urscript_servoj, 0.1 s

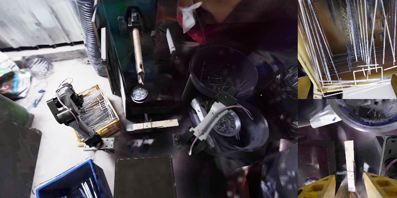R joints -47 56 68 -90 -7 42, 117 -405 582, 23 -7 -97, -97 -5 -23, 34. L joints 28 104 67 -53 0 -78, 275 458 398, -2 -2 -100, 96 29 -2, 93. Camera -197 -32 1355, 47 -2 -88, -6 -100 -1
servoj([-0.8146, 0.9746, 1.1907, -1.5699, -0.1161, 0.7292]) # right
rq_move(162) # right
servoj([0.4960, 1.8230, 1.1637, -0.9284, 0.0048, -1.3665]) # left
rq_move(3) # left

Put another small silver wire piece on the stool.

servoj([-1.0894, 1.1151, 1.2304, -1.5475, -0.0890, 0.7047]) # right
rq_move(159) # right
rq_move(0) # left
